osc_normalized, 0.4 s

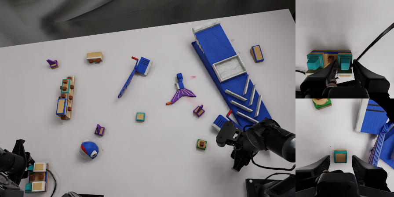R 139 -239 41, 0 1 -100, 79 -61 0, 48. L 151 484 45, 0 0 -100, 100 4 0, 34. Camera -4 -1 843, 42 6 -91, -8 -99 -10

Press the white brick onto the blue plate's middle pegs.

[0.000, 0.000, 0.000, 0.000, 0.000, 0.000, 0.05, -0.001, 0.002, 0.135, 0.008, -0.004, -0.006, 0.30]
